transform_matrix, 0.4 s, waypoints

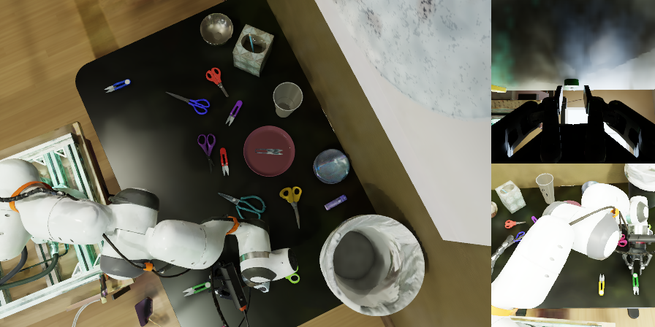R 341 -416 24, -84 0 -54, 0 -100 0, 33. Camera 559 -240 1414, 4 12 -99, 93 -37 -1
matrix: 0.541 -0.003 -0.841 0.341 -0.003 -1.000 0.002 -0.416 -0.841 0.001 -0.541 0.024; gripper: 0.033

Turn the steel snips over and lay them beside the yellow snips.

matrix: 0.555 -0.004 -0.832 0.345 -0.009 -1.000 -0.001 -0.408 -0.832 0.008 -0.555 0.075
